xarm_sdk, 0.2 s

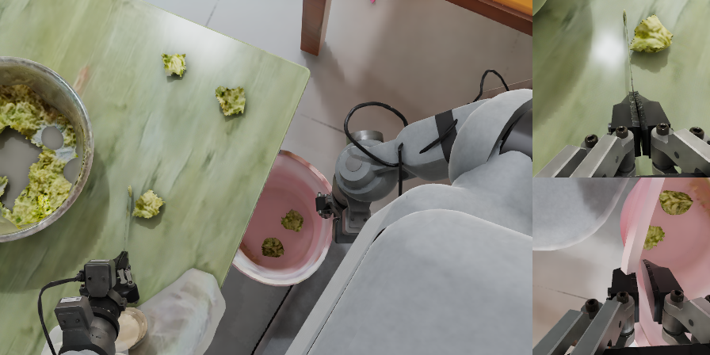R 116 -177 415, 7 15 -99, 83 55 14, 11. L 378 92 562, 29 -54 -79, -80 -58 10, 1. Camera 141 11 1707, 9 -14 -99, -85 -53 0
right.set_servo_cartesian([116.0, -176.8, 415.0, 172.0, -4.9, 124.2])
right.set_gripper_position(92)
left.set_servo_cartesian([377.7, 91.6, 562.4, 172.5, -37.4, -49.4])
left.set_gripper_position(8)

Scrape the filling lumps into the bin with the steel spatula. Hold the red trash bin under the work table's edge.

right.set_gripper_position(0)
left.set_servo_cartesian([350.1, 72.1, 557.7, 171.2, -36.8, -50.1])
left.set_gripper_position(0)
